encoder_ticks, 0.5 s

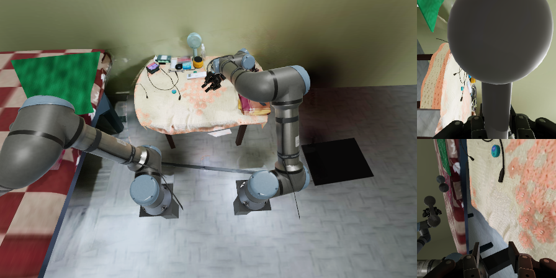R joints -79 -133 -73 -94 149 -25, 631 -26 616, -41 79 -45, 6 -46 -88, 44. L joints 4 -117 -94 -144 37 85, 322 648 714, 84 -54 -5, 5 -2 100, 32. Camera -199 -15 1469, 48 -2 -88, -5 -100 -1
1150,531,1221,983,3746,1767,44,2092,721,973,408,2469,3019,32

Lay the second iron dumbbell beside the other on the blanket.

1150,531,1221,983,3746,1767,44,2116,695,1017,391,2445,3016,0
